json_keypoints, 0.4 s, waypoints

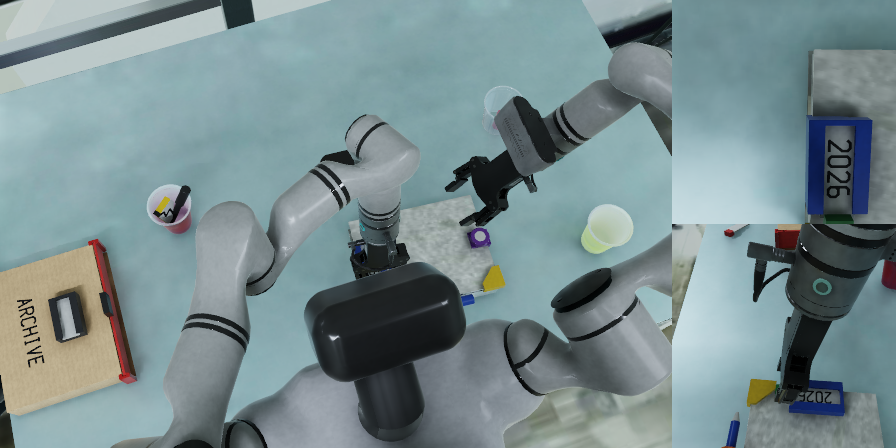R 264 -231 201, 0 59 -80, 100 -1 0, 54. L 223 -89 103, -22 2 -98, -8 -100 0, 37. Camera -68 83 1194, 34 -12 -93, -32 -95 0
{"right": {"points": [263.9, -302.6, 297.3, 227.1, -231.0, 200.9, 301.2, -231.6, 200.7]}, "left": {"points": [248.8, -90.8, 220.3, 220.4, -117.5, 103.2, 225.1, -60.4, 103.0]}}

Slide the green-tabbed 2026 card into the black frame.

{"right": {"points": [263.9, -302.5, 297.3, 227.2, -230.9, 200.9, 301.3, -231.6, 200.7]}, "left": {"points": [241.8, -89.5, 190.1, 213.7, -114.0, 72.9, 218.2, -60.4, 73.0]}}
